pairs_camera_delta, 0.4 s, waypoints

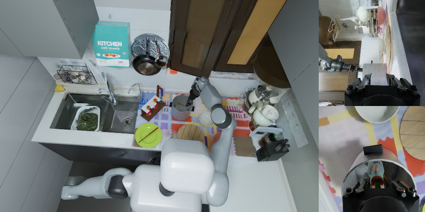R 231 -13 1417, -21 44 87, -33 80 -49, 32. L -28 397 1264, 71 -59 39, -3 52 85, 36. Camera 1349, 2 -52 -85

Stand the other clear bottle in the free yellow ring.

R: position x=+1 y=+7 z=+11 rotation rx=-0.7 ry=+0.3 rz=-0.3 grip=-11 | L: position x=+0 y=+0 z=+0 rotation rx=+0.0 ry=+0.0 rz=+0.0 grip=+1
